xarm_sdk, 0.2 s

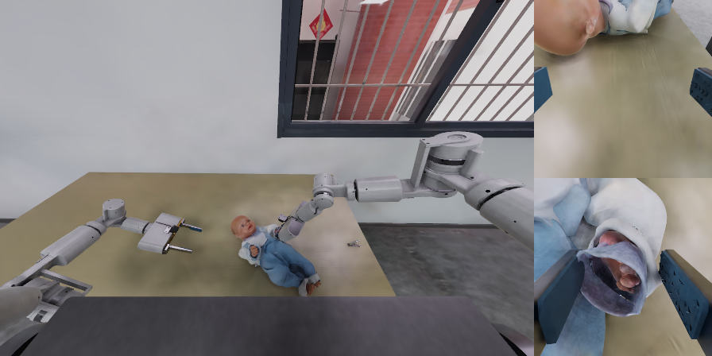R 437 -61 106, 23 35 -91, 85 -53 1, 50. L 399 331 99, -6 -92 -38, -100 4 5, 94. Base. Camera 56 -1 739, 77 1 -64, 0 -100 -1
right.set_servo_cartesian([437.1, -61.3, 105.6, 179.2, -24.8, 58.5])
right.set_gripper_position(453)
left.set_servo_cartesian([399.0, 330.7, 99.2, 172.0, -67.2, -85.0])
left.set_gripper_position(850)
base.move(0.0, 0.0, 0.0)

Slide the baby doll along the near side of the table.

right.set_servo_cartesian([441.1, -53.1, 105.8, 178.9, -24.7, 62.6])
right.set_gripper_position(97)
left.set_servo_cartesian([397.6, 328.0, 95.0, 171.4, -68.0, -84.6])
